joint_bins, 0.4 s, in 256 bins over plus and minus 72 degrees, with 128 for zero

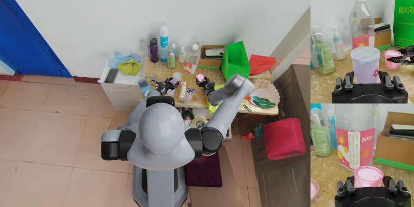R joints -149 -53 43 77 128 46 0, 663 -364 50, 91 13 -40, 17 -98 7, 65. L joints 40 -84 8 -84 -14 26 4, 609 -155 106, 70 -63 -34, -67 -74 0, 59. Camera -189 12 1254, 46 1 -89, -3 -100 -2

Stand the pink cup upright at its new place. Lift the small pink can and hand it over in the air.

126 131 133 127 122 125 131 136 128 128 128 128 128 128 128 119
